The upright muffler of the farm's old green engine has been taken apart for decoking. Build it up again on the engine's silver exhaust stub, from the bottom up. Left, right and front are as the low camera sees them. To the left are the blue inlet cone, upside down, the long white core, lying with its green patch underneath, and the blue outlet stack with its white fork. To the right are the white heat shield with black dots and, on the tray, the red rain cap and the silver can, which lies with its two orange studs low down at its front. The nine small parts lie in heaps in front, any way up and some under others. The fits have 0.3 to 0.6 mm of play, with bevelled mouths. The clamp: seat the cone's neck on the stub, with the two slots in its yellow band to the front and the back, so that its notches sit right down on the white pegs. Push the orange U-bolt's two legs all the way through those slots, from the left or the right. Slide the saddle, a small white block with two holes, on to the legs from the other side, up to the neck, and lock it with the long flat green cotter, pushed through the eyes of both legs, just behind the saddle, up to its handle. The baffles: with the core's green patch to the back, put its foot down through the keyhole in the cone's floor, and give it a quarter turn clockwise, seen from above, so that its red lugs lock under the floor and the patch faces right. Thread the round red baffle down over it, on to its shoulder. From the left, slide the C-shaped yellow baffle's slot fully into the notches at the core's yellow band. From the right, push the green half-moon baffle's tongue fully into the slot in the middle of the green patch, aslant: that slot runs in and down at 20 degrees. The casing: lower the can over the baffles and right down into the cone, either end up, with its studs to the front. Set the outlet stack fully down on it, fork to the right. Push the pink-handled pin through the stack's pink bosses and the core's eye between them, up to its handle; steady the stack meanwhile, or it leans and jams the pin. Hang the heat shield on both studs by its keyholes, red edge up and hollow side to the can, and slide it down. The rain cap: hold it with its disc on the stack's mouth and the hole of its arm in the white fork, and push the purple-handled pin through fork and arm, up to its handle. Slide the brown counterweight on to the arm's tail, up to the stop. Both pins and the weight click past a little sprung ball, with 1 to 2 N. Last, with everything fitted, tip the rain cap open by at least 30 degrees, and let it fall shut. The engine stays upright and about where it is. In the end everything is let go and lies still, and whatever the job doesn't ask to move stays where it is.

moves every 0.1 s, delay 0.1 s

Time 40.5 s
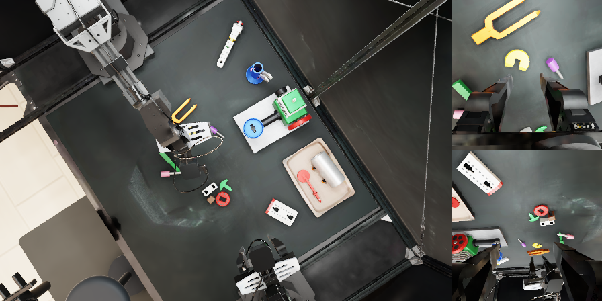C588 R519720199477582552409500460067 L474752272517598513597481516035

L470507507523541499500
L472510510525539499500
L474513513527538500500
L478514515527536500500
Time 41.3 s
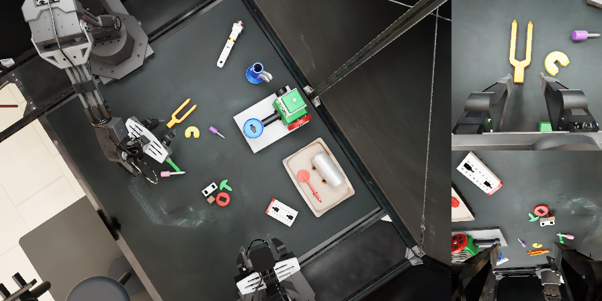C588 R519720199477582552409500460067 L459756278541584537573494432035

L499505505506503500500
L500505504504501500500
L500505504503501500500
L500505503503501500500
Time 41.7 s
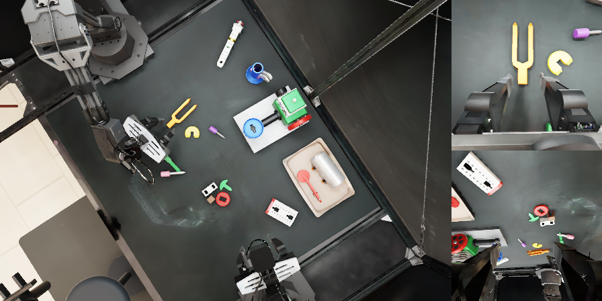C588 R519720199477582552409500460067 L459756279542583538572496431035

L499504503503501500500
L500503503
L500502502
hold
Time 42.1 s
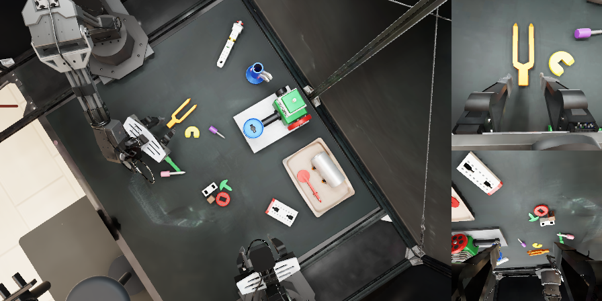C588 R519720199477582552409500460067 L459757280542582539572497430035

hold
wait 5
L500507501
L501514503500499500500
L501512502
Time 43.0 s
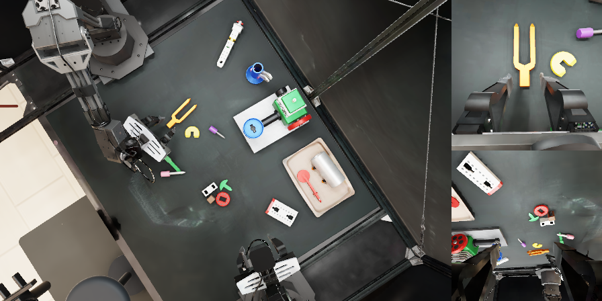C588 R519720199477582552409500460067 L459759281542582540571498430035

L501512502
L501512502
L502513503
L502509502
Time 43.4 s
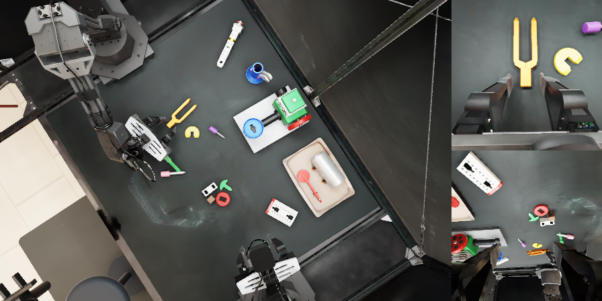C588 R519720199477582552409500460067 L459763281542581540571498429035

L502507502
L503507503
L503509503
L503508503
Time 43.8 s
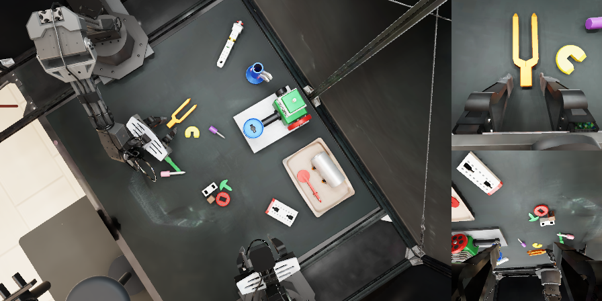C588 R519720199477582552409500460067 L459765281542581540570498429035

L503506502
L503507503
L502507503500497500500
L502507503500497500500
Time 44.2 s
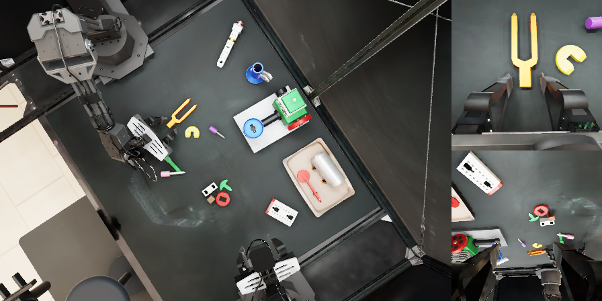C588 R518720199477582552409500460067 L459766281543581540570498429036

L502506503499497500500
L501506502
L501506503499497501500
L501506503499497501500
L501507503
L502507503
L501507503
L501507503
L502507503
L501507503
L501507503
L502504503
L501501503
L501500503
L501498502
L501498502
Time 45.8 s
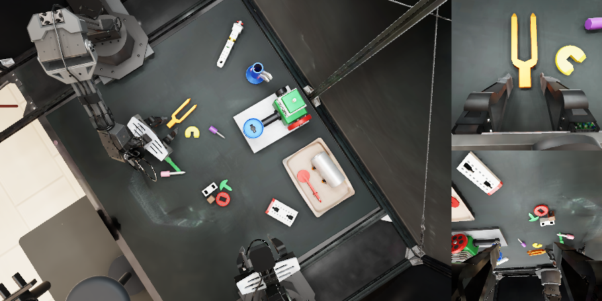C588 R519720199477582552409500460067 L459766281543581540571498429036

L501498502
L502498501
L502498501
L502498501499498500463
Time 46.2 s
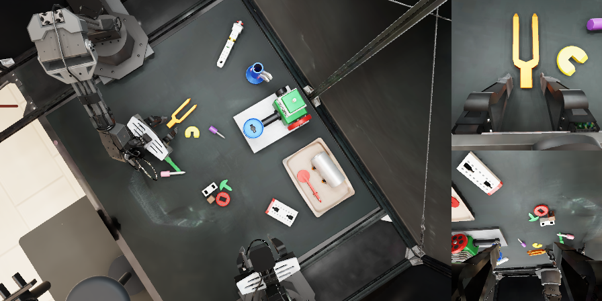C588 R519720199477582552409500460067 L459766282543581540571498430036

L502498501499498500463
L502498500499499500478
L501499499499499500485
L501499499499500500485
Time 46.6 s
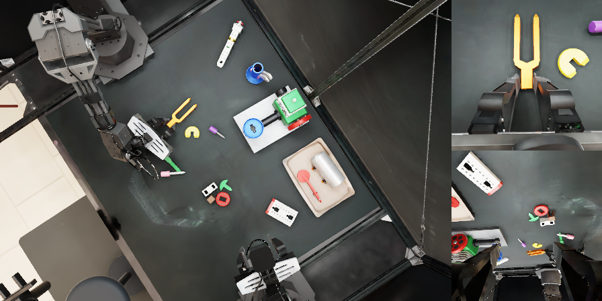C588 R519720199477582552409500460067 L460766282541581541572498431015

L500499498499500500485
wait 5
L500491500
L500482500
L501473499497497499490
L501470497494494499490
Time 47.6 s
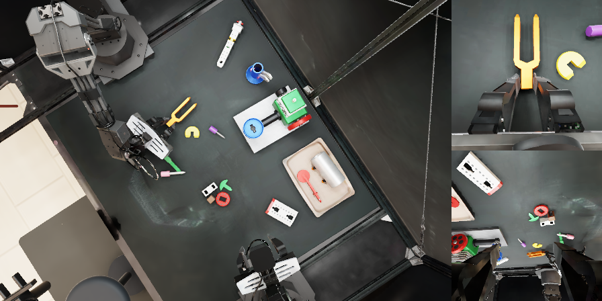C588 R518720199477582552409500460067 L459761283541582541573497431015

L503470494485484499490
L504472492478475500490
L506475492473467500490
L507476491471463501490
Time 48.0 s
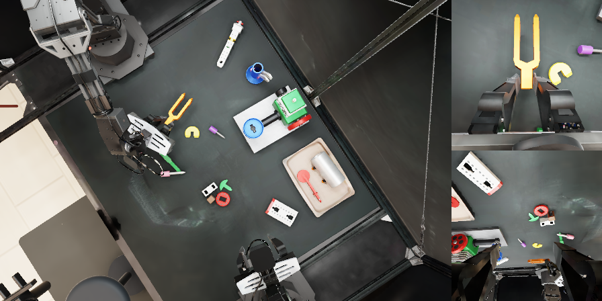C588 R518720199477582552409500460067 L460752282533588533585487450015

L507478490471460501490
L508478490471459502490
L509479490472459503490
L510480491473459504490
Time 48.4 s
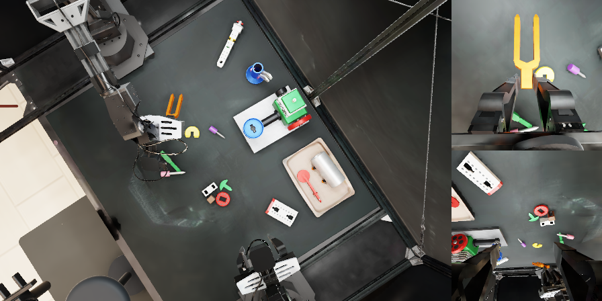C588 R518720199477582552409500460067 L461745280519597514598480503015

L511481491474458505490
L512481492475458505490
L513483494477457507490
L513485496478457508490
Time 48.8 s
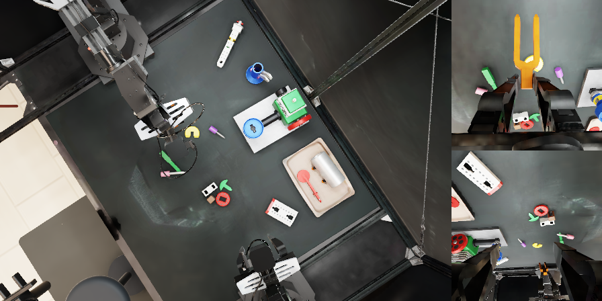C588 R518720199477582552409500460067 L465737277511599488579498562015

L514488498479457510490
L515490499480457511490
L517492500481457512490
L518494501481458513490
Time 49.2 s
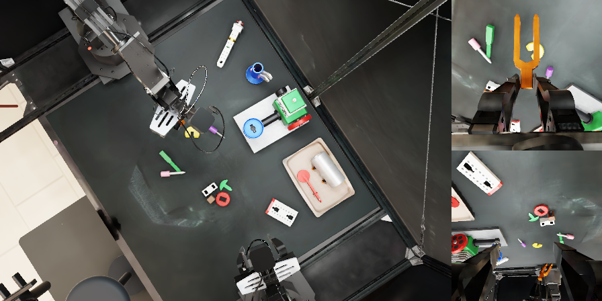C588 R518720199477582552409500460067 L471732276510595470534525591015

L520496503482458514490
L521498505482457515490
L522502507483457516490
L523505509484457517490
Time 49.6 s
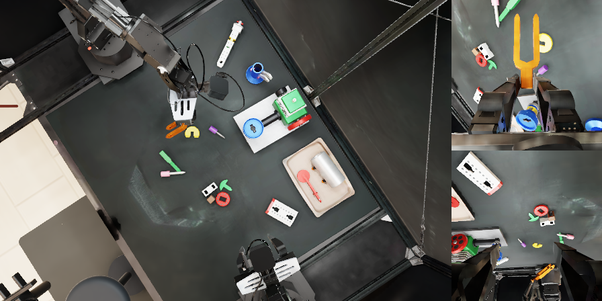C588 R518720199477582552409500460067 L478730278513588455478547586015

L524508512485458518490
L524512514485458518490
L523516517486458519490
L522520519486458521490
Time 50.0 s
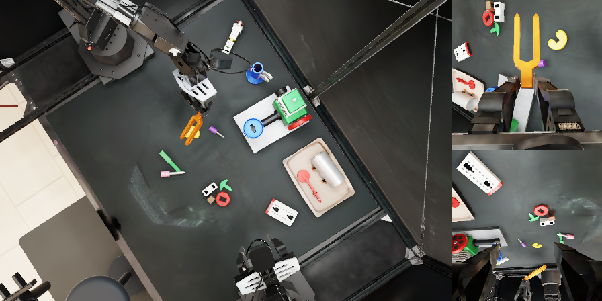C588 R518720199477582552409500460067 L486731282520583448434551556015

L521524522486458522490
L520527525487458522490
L517531527487459523490
L515534529487459523490
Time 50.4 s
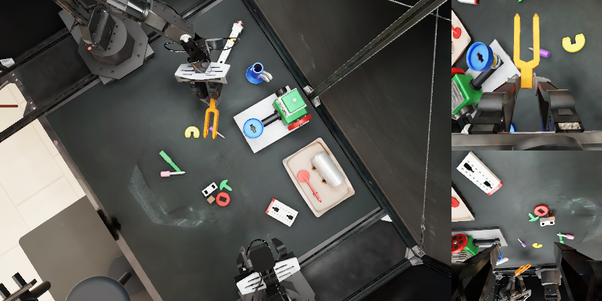C588 R518720199477582552409500460067 L495739292528579446405532499015

L510537530489460524490
L505539529490463523490
L501532521493473518490
L499524514495482513490
